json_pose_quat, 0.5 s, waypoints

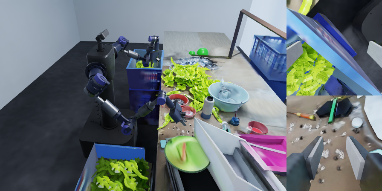R 698 -444 135, 61 -4 -79, -16 -98 -7, 31. L 411 447 188, -7 -3 -100, -67 -74 7, 90. Camera 494 -1560 1135, -9 82 -56, 99 11 0
{"right": {"position": [0.698, -0.444, 0.135], "rotation": [0.008, -0.943, 0.087, -0.320], "gripper": 0.031}, "left": {"position": [0.411, 0.447, 0.188], "rotation": [0.027, 0.933, -0.358, -0.027], "gripper": 0.090}}

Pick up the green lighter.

{"right": {"position": [0.804, -0.440, 0.052], "rotation": [-0.043, -0.944, 0.166, -0.282]}}
